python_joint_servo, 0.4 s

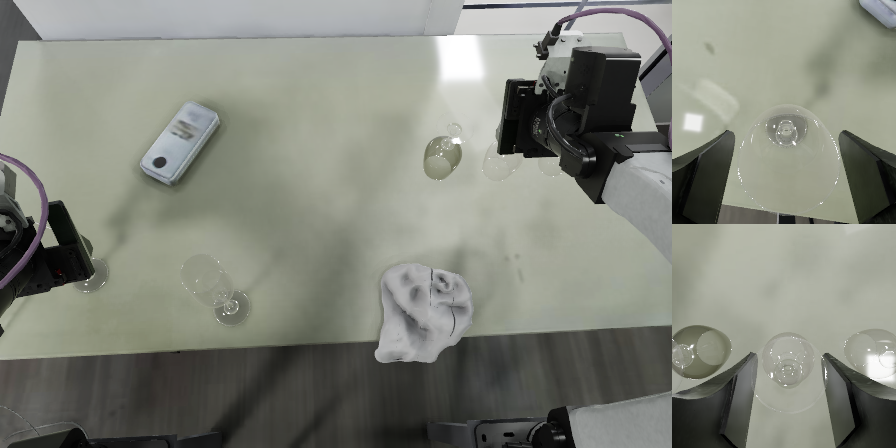R joints 0 95 63 -10 0 0, 441 -310 114, 75 0 -67, 1 -100 1, 53. L joints 10 56 34 -21 0 0, 275 356 112, 73 12 -67, 17 -99 0, 86. Camera 58 -5 718, 37 -3 -93, -4 -100 2
right.servo_j([-0.001, 1.655, 1.107, -0.181, 0.001, -0.009])
right.gripper.move(0.053)
left.servo_j([0.168, 0.977, 0.601, -0.360, 0.003, 0.000])
left.gripper.move(0.086)

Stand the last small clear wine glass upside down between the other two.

right.servo_j([0.000, 1.672, 1.110, -0.171, 0.002, -0.008])
right.gripper.move(0.012)
left.servo_j([0.168, 0.977, 0.601, -0.360, 0.003, 0.002])
left.gripper.move(0.087)
